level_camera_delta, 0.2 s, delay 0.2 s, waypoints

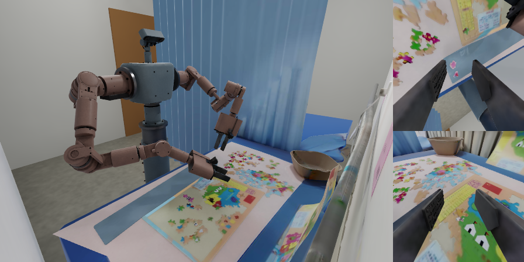R 135 499 767, 88 47 6, 7 0 -100, 49. L 127 446 959, -36 91 -22, -78 -42 -46, 41. Camera 557, 0 34 94, 100 0 0

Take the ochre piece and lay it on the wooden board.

R500497499500501500501 L500500500500500500499
